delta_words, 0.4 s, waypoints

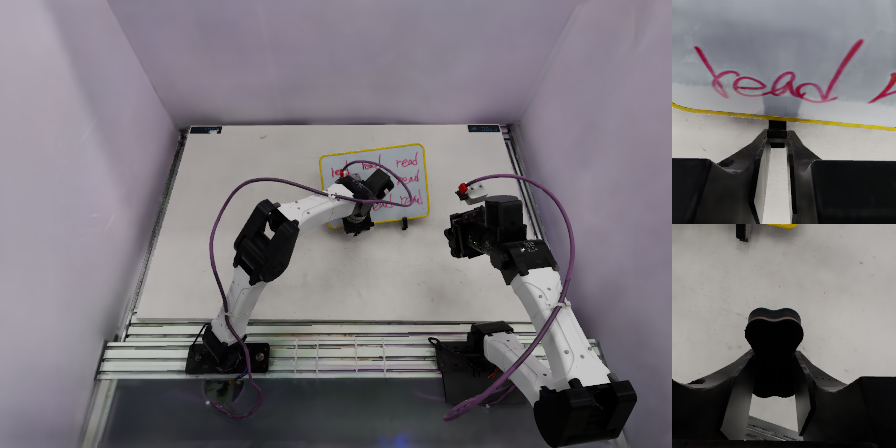R 276 786 423, -22 71 67, 95 1 31, 30. L 36 917 530, -6 92 39, 98 -1 19, 13. Camera 952, -2 86 51, 100 2 0

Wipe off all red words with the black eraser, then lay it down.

R left 3 down 1 away 2 ccw 1 tipleft 1 close 7 L left 2 down 9 away 1 tipleft 2 close 12
